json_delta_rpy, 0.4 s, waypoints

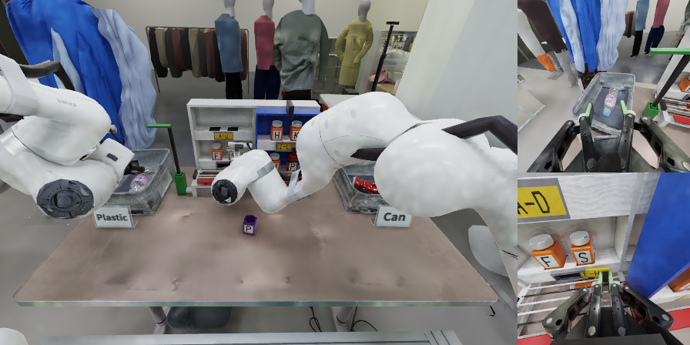R 697 54 79, 92 -10 -38, -10 -99 1, 14. L 516 419 206, 87 34 -35, 36 -93 0, 59. Camera -58 15 561, 83 -3 -55, -2 -100 2

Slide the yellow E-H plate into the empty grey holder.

{"right": {"position": {"x": 3.4, "y": 17.4, "z": 1.2}, "rotation": {"roll": 0.6, "pitch": 0.0, "yaw": 5.1}, "grip": 0.00}, "left": {"position": {"x": 0.1, "y": -0.1, "z": 0.3}, "rotation": {"roll": 0.0, "pitch": 0.0, "yaw": -0.1}, "grip": 0.67}}
